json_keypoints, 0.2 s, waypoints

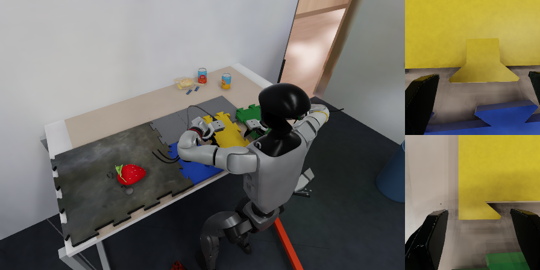R 239 -116 28, 13 58 -81, 99 -10 9, 59. L 301 47 41, 4 -49 -87, -99 10 -10, 83. Camera -354 467 828, 63 -35 -69, -48 -88 0
{"right": {"points": [223.1, -185.3, 124.7, 199.4, -112.2, 24.4, 277.9, -120.0, 31.5]}, "left": {"points": [296.6, 105.3, 145.6, 249.9, 52.1, 35.8, 351.8, 42.0, 45.6]}}

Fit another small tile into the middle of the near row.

{"right": {"points": [223.0, -186.2, 113.4, 200.2, -113.7, 12.3, 279.0, -121.4, 20.4]}, "left": {"points": [296.8, 106.4, 133.9, 250.3, 53.9, 23.7, 352.5, 43.4, 33.9]}}
